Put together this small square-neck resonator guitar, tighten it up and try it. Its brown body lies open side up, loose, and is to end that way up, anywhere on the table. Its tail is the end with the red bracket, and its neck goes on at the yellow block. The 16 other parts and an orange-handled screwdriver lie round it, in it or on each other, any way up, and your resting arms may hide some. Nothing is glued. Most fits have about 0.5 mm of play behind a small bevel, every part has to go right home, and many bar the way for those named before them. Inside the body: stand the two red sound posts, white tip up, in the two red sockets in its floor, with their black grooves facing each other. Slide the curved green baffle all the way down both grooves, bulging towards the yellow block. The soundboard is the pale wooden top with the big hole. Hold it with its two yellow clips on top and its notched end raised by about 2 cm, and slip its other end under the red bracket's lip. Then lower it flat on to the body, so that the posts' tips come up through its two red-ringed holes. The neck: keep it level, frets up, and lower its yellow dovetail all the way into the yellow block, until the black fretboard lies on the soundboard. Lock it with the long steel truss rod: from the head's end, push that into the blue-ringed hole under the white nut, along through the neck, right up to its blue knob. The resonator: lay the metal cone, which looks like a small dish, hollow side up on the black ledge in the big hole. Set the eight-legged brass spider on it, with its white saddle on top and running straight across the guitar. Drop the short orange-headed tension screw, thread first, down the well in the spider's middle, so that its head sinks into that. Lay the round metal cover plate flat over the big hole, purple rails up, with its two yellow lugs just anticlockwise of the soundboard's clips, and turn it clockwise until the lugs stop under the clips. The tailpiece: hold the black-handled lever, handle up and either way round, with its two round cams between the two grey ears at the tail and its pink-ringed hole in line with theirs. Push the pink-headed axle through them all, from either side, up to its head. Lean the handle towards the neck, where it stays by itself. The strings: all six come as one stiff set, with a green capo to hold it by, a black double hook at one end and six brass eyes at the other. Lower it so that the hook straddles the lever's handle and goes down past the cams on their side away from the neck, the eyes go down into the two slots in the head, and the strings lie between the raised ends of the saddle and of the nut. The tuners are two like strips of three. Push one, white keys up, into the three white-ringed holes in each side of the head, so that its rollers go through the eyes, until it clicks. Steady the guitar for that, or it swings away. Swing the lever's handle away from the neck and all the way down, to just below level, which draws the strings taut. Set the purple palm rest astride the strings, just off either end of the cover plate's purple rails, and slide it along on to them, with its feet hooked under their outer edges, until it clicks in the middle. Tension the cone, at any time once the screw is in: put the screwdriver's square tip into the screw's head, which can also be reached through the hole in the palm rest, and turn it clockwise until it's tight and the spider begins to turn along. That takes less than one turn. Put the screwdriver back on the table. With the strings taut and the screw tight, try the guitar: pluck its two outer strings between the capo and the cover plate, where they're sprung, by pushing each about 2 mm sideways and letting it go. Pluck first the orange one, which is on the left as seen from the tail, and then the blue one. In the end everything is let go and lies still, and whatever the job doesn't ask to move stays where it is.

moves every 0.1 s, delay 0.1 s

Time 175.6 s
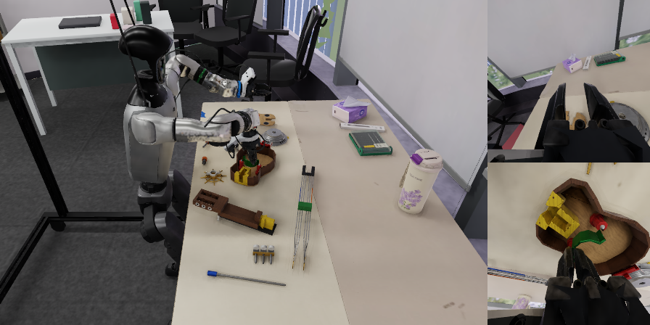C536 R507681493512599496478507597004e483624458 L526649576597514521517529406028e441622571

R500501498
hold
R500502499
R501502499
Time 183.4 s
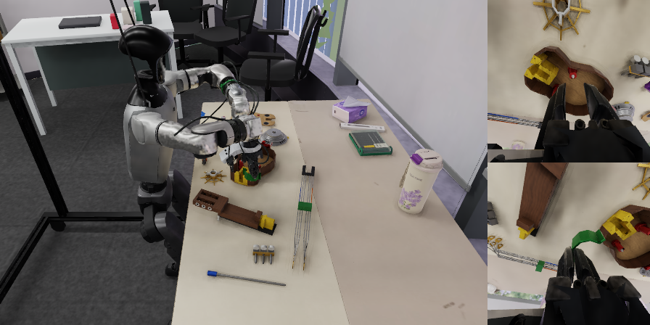C536 R507668459512599495479508598004e475615431 L497676502500600500478500597028e477621544

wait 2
L500508500500496500500
L500515499500494500500
L500517500500493500500
L501516501501496500500
L501514502
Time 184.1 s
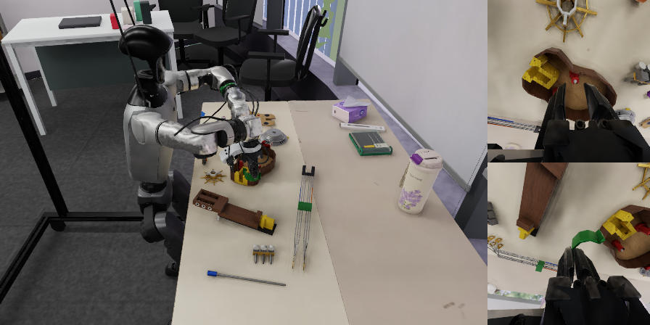C536 R507668459512599495479508598004e475615431 L496681501500600500471500596028e477623543

L501513502
L502511503
L502508502
L501508502
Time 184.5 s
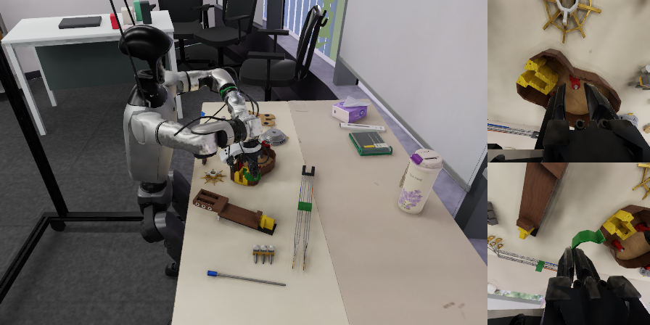C536 R507668459512599495479508598004e475615431 L496684501499600500472500596028e478625542

L501509502
L501510502
L501508502
L500506502
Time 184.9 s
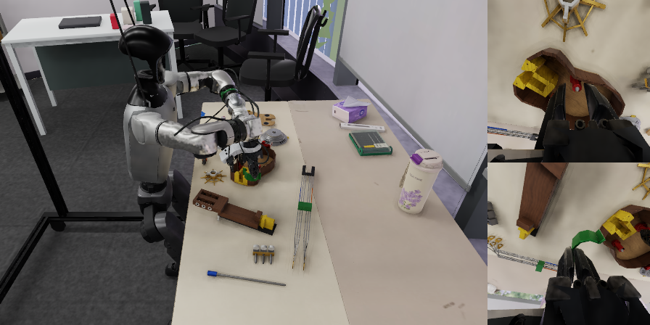C536 R507668459512599495479508598004e475615431 L497686501500600500471500596028e478626542

L499504502
L499503502
L499503502
L499503503
L499503502
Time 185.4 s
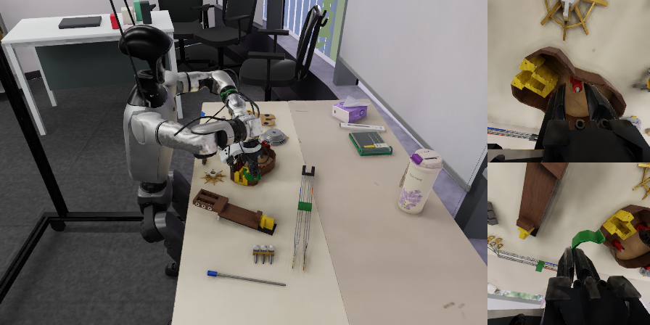C536 R507668459512599495479508598004e475615431 L497686501500600500471500596028e478626542

L499502502
hold
hold
hold
L499500500500499500472
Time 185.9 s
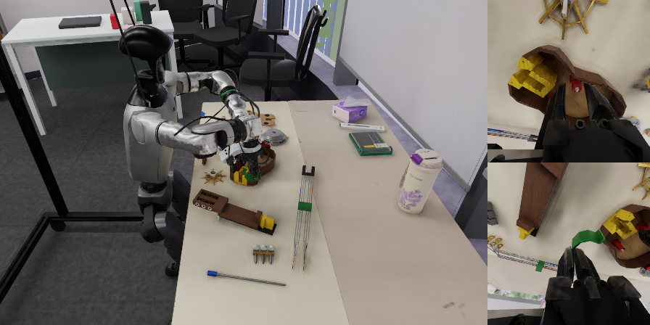C536 R507668459512599495479508598004e475615431 L497687502500600500470500596028e478626542

L499500500500499500472
L501499499500499499485
L501499499500500499487
L501499499500500499487
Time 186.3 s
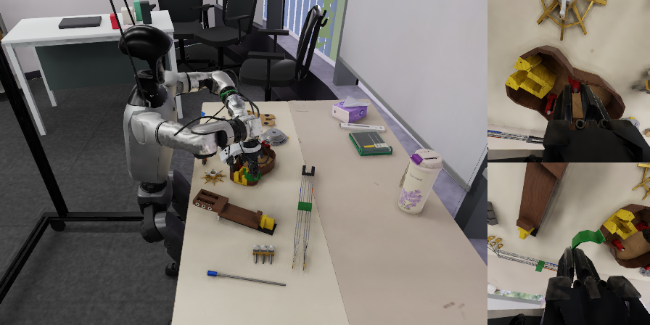C536 R507668459512599495479508598004e475615431 L497687502500600501470499595013e478626542

L500499499499500500487
hold
hold
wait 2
L501499500500504500490
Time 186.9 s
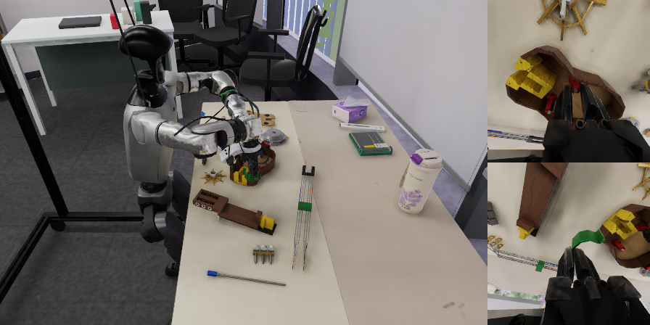C536 R507668459512599495479508598004e475615431 L497687502500600500470500595014e478626542

L501499499500508500490
L501500499500512499490
L501500499500513499490
L501500499500513499490
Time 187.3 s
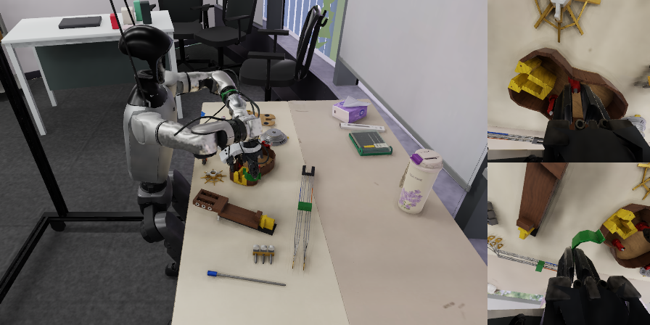C536 R507668459512599495479508598004e475615431 L497687502500600500480500598014e478626542

L501500499500513500490
L500500499500513500490
L500500499500513500490
L500499499500513499490
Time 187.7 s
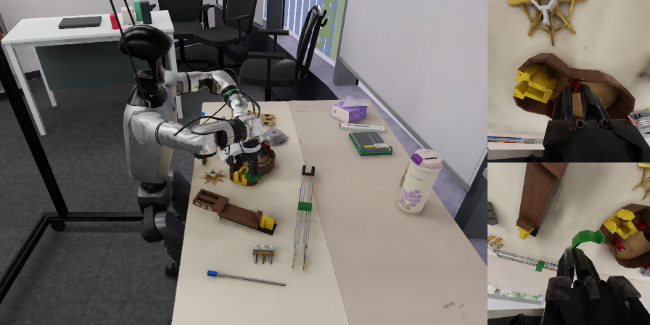C536 R507668459512599495479508598004e475615431 L497687502500600500495500600014e478625541

L501499499501513500490
L501500499500513500490
L501500499500512500490
L501500500500512499490
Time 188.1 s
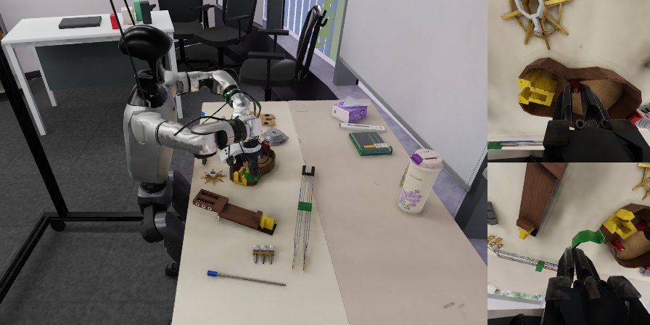C536 R507668459512599495479508598004e475615431 L497687502500600500510500599014e479625540

L501500500501512499490
L501500500500512500490
L501500500500512500490
L501499500500513500490
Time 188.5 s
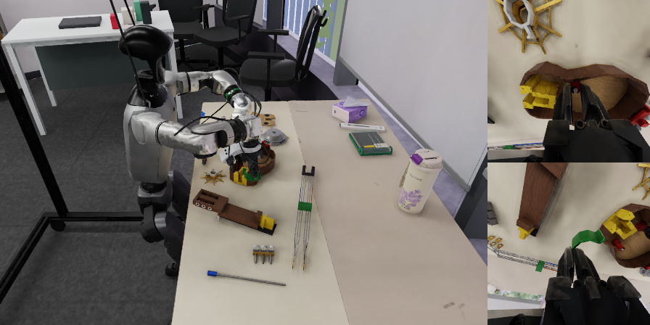C536 R507668459512599495479508598004e475615431 L497687502500600500524500597014e479624539

L501499500501513499490
L501499500501512499490
L501500500500512500490
L501499500500508500490
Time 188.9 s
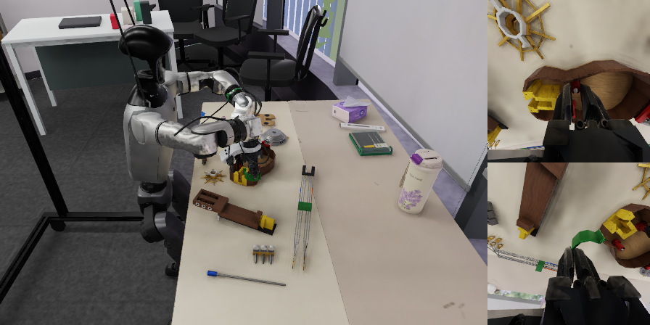C536 R507668459512599495479508598004e475615431 L497687502501600500538499592014e479624538

L501499500500504500490
hold
hold
hold
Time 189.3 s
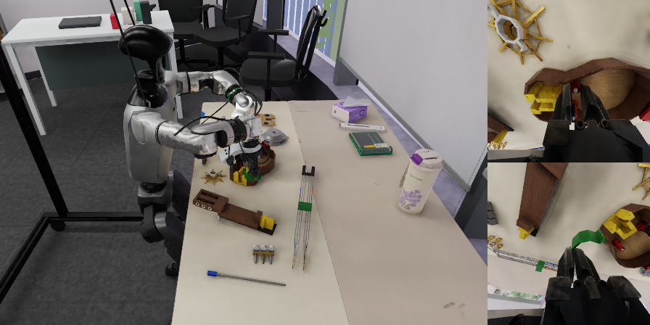C536 R507668459512599495479508598004e475615431 L497687502500600500542500591014e480624537

L501499500500500500515
L501499500500500500515
L501500500500500499512
hold
hold
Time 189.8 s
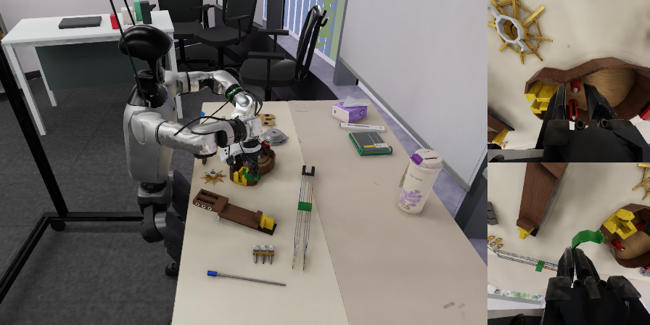C536 R507668459512599495479508598004e475615431 L497687502500600500542500591027e480624537

hold
hold
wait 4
L500488498499499501500
L501476497497497502500
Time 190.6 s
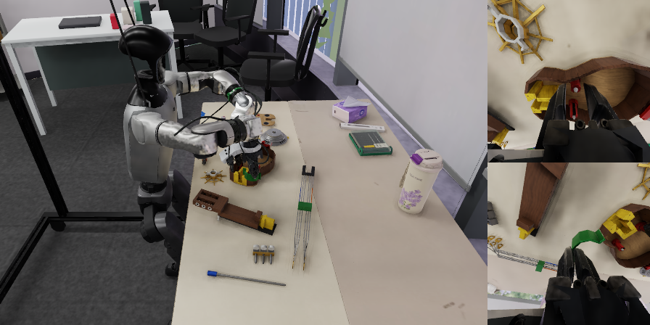C536 R507668459512599495479508598004e475615431 L497686502502600500542499591027e480623537

L502473490492493504500
L502477484487490505500
L504481480483488506500
L507481479482486506500
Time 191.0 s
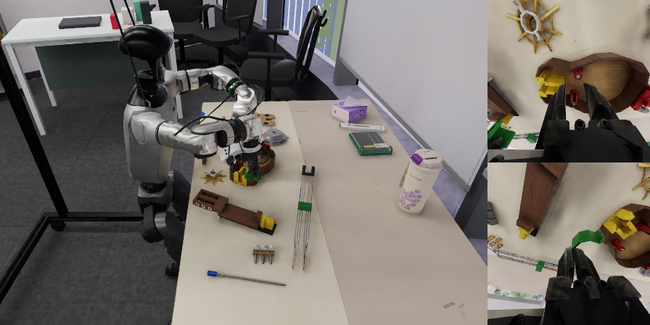C536 R507668459512599495479508598004e475615431 L498679499497599489533511594027e479620538

L508481479481486506500
L509481481481485506500
L510480482480485506500
L510479482480485506500
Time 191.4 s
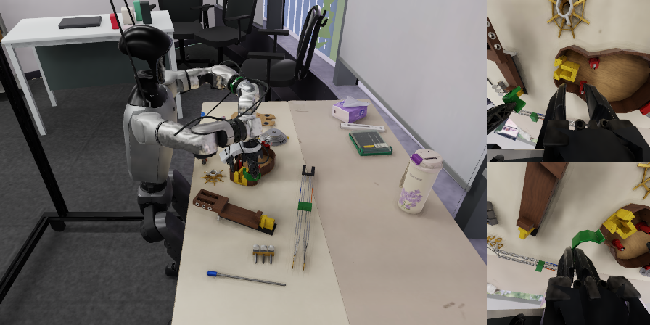C536 R507668459512599495479508598004e475615431 L501673493495595469516532594027e478620540

L511478484480486507500
L511477486480486507500
L512476487479486507500
L513475489479486506500
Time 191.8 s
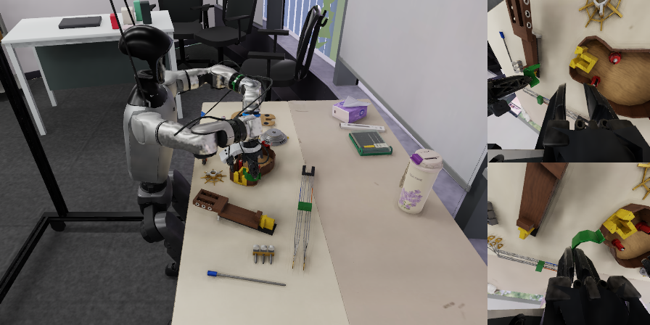C536 R507668459512599495479508598004e475615431 L504666488495586449498551586027e478621543

L514475490479486506500
L515474492479487506500
L516474494479487506500
L517473497479486506500
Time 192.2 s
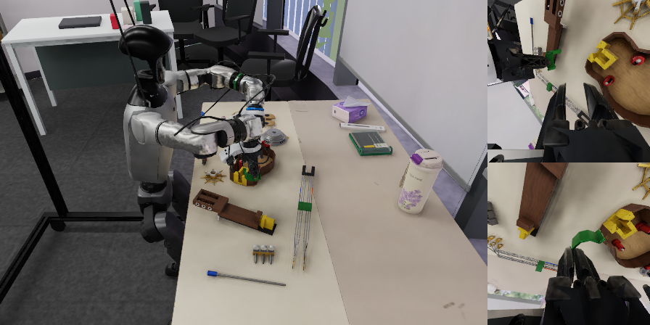C536 R507668459512599495479508598004e475615431 L509660486500572431481568571027e476622545

L517473500479486506500
L517472501479486505500
L518472503479486505500
L519472505479486505500
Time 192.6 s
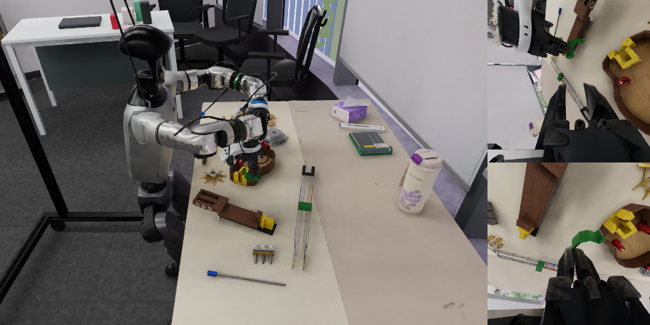C536 R507668459512599495479508598004e475615431 L515652487508556417466580550027e475624548

L519473507479486506500
L520473510480486505500
R499503514 L517476511482487504500
R498507529 L515478511484489504500e495509506
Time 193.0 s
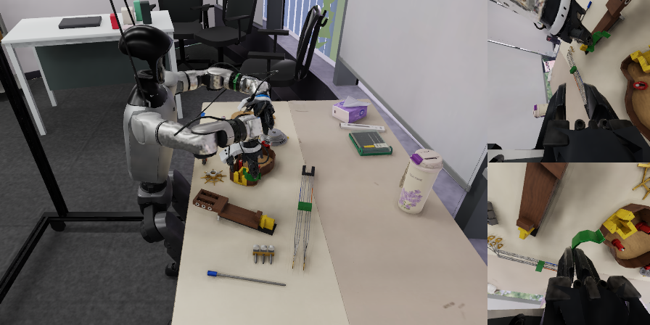C536 R507669460512599495479508598004e476616433 L521645490519539410455585527027e473626550

R497510540 L514481510485490504500e495509505
R498507526500502500497 L509484505489494502500
R499507525500503499497 L509484507489493501500
R499509529499503498497 L511485511488492502500
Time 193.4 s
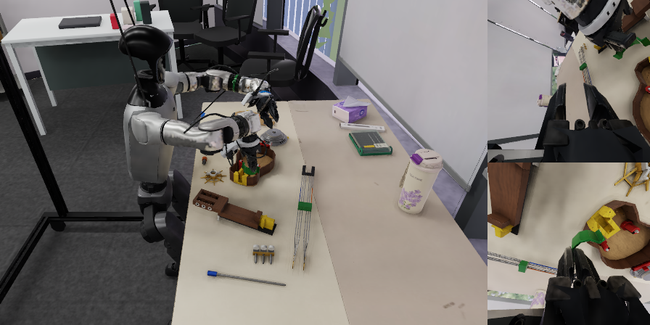C536 R507671471513599494480508598004e479617440 L524641492527529408450586512027e472628552

R498512539498502499497 L513484514487490503500
R499508525 L509486509490494502500
R500507524499503499497 L509487511490493502500
R501507527498503498497 L510487513488492502500
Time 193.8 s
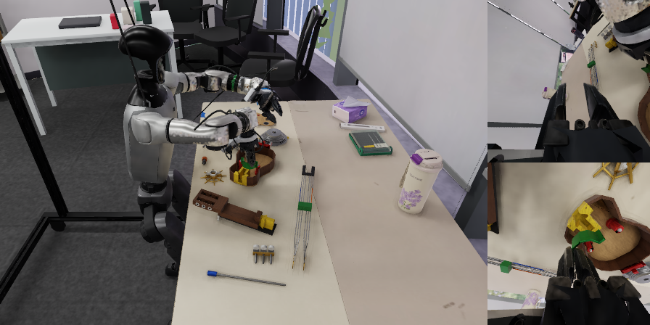C536 R506675482514599493480510597004e482620449 L527638496534520408447585499027e470629554

R499510538498502498497 L512486516487490503500
R501506523498503498497 L509488512490493502500
R503502508499503499497 L510487516488491502500
R504499498 L512486522485489503500
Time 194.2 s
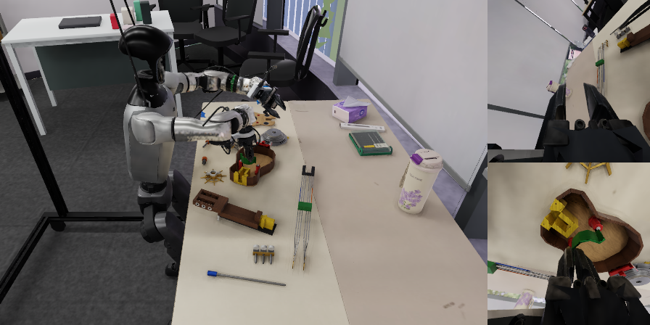C536 R505678493515598492481511598004e483621456 L531636501542511410445582485027e469630555

R502499499e500492502 L515485530482485504500
Re500491502 L516483531481485504500
L515485534481484505500
L514486535481484505500
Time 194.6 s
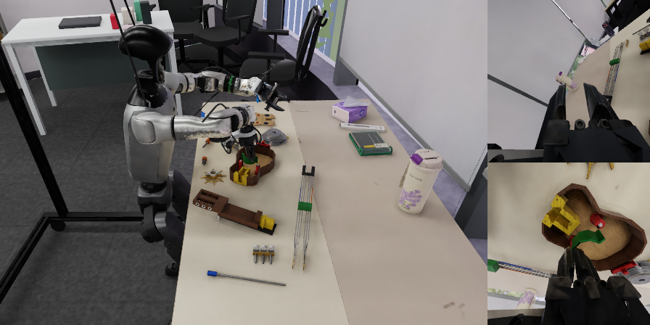C536 R505677492516598491481512598004e483620457 L536633511557498418446574460027e466632558

L512489538482484505500
L511490538483484504500
L510493540483483505500
L509495541484482505500
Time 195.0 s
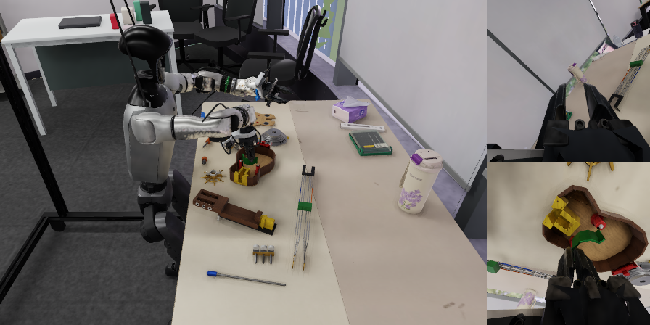C536 R505678492515598491482512598004e483620457 L540631524573489432451561437027e462633561

L506498541484482505500
L505499542485482505500
L502502542485482506500
L501503543486482506500
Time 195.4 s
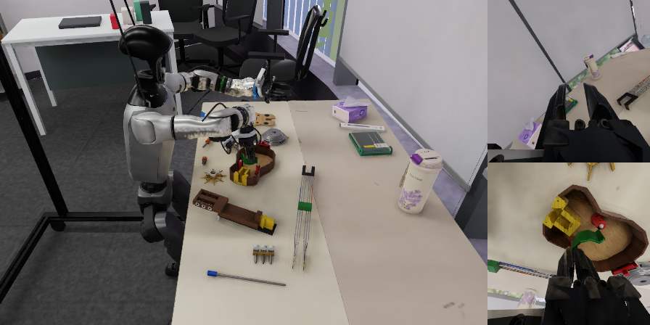C536 R505677492515598491482512598004e483620457 L542633538587485452463546419027e457633564

L497506543487481507500e482502509
L496508543489481507500e482501509
Re500495501 L492508541490480507500
Re500494501 L491507540492480507500
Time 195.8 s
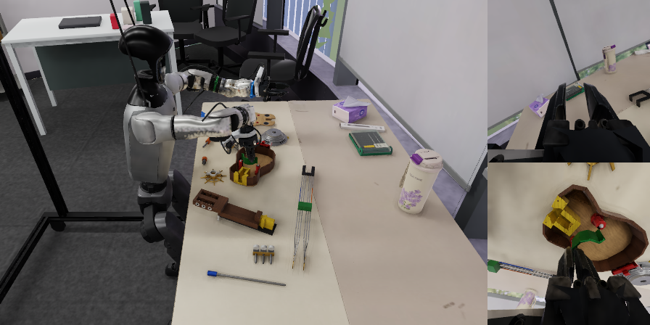C536 R505677492516598491481512598004e483619457 L541637553596490475479533408027e451632567

L486512538493480508500
L484515537494480509500
L489509524496487506500
L489508519498488506500
